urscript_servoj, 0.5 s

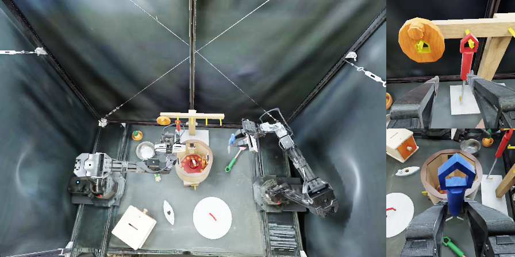R joints -67 -26 23 58 78 -77, 172 -196 350, -12 84 -53, 99 13 -3, 17. L joints 7 8 14 75 77 -110, 249 100 259, 95 1 -31, 1 -100 0, 37. Camera -204 -17 1252, 44 0 -90, 3 -100 1
servoj([-1.1611, -0.4481, 0.4018, 1.0045, 1.3639, -1.3416]) # right
rq_move(183) # right
servoj([0.1255, 0.1377, 0.2415, 1.3137, 1.3482, -1.9216]) # left
rq_move(99) # left

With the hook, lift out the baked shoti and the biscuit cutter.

rq_move(255) # right
servoj([0.2026, 0.2141, 0.0957, 1.1537, 1.2479, -1.8079]) # left
rq_move(96) # left
